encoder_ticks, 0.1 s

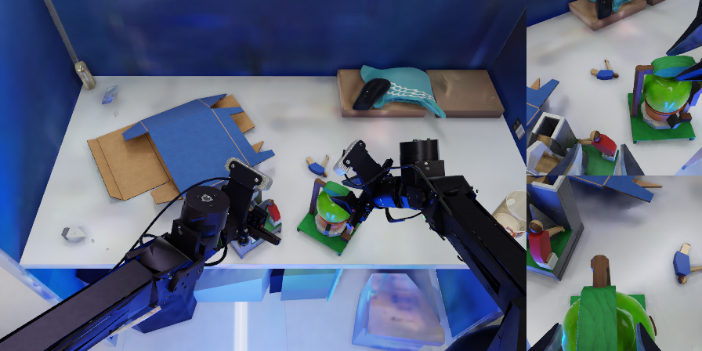R joints 4 97 73 -26 -36 -37, 433 -178 152, 47 60 -64, 79 -61 1, 43. L joints -42 92 68 -1 -2 1, 387 -14 212, 70 -57 -44, -63 -78 1, 23. Camera -6 3 854, 57 -3 -82, -6 -100 0
2091,3146,2881,1749,1637,1627,43,1575,3100,2821,2039,2022,2059,23

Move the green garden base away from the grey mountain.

2089,3151,2882,1743,1630,1630,0,1575,3100,2821,2039,2022,2059,24
